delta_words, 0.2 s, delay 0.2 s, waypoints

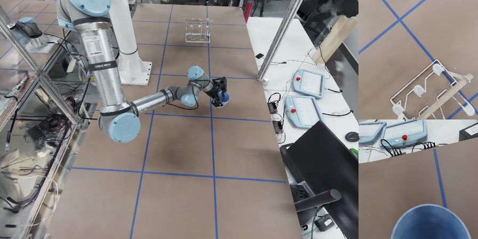R 265 866 747, 61 79 11, -12 22 -97, 75. L 190 724 1678, 2 100 4, 73 1 -68, 88. Camera 1018, 0 82 57, 100 0 0

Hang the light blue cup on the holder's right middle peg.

R left 58 up 54 away 143 tipaway 33 cw 5 tipleft 11 close 40 L left 28 up 21 near 132 tipnear 8 ccw 22 tipleft 1
